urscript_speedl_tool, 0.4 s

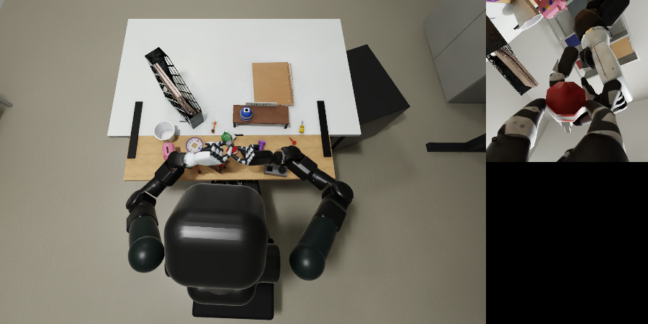R -23 885 346, -94 -2 34, -28 -51 -81, 42, tips 9 41 211, 15 96 203, -3 55 138, -25 64 135, -47 75 135. L -40 861 366, 83 3 55, 47 -56 -68, 25, tips 7 53 191, 17 131 185, 25 88 133, 47 96 126, 69 107 120. Camera 1120, 1 95 32, 100 -1 0

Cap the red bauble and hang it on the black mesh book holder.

speedl(in_tool([0.004, 0.000, 0.005, 0.00, 0.07, 0.01]), a=5) # right
rq_move(255) # right
set_thumb([0.000, 0.000, 0.000]) # right
set_index([0.000, 0.000, 0.000]) # right
set_middle([0.000, 0.000, 0.000]) # right
set_ring([0.000, 0.000, 0.000]) # right
set_little([0.000, 0.000, 0.000]) # right
speedl(in_tool([-0.001, -0.009, -0.006, 0.02, 0.06, -0.01]), a=5) # left
rq_move(255) # left
set_thumb([0.000, 0.000, 0.000]) # left
set_index([0.000, 0.000, 0.000]) # left
set_middle([0.000, 0.000, 0.000]) # left
set_ring([0.000, 0.000, 0.000]) # left
set_little([0.000, 0.000, 0.000]) # left
